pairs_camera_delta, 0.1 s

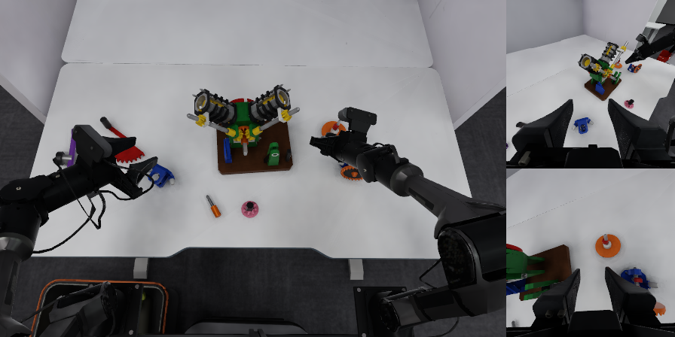R 201 -66 848, -17 -25 95, 95 20 23, 43. L -228 -33 675, 58 -40 71, 74 63 -25, 59. Camera 849, 2 -39 -92

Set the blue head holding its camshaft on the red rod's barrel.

R: position x=+32 y=+9 z=+3 rotation rx=-4.5 ry=+5.5 rz=-1.8 grip=+1 | L: position x=+0 y=+0 z=+0 rotation rx=+0.1 ry=+0.0 rz=+0.0 grip=+1
